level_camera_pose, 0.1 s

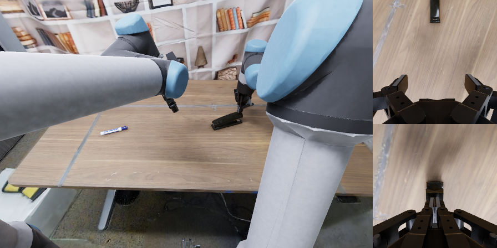R 245 545 613, 1 100 0, 32 0 -95, 1. L -59 418 508, 29 95 10, 32 0 -95, 85. Camera 633, -1 73 69, 100 1 0
R561636403501600500532500405001 L485604377529595510532500405085

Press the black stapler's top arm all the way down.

R562640403501600500532499405000
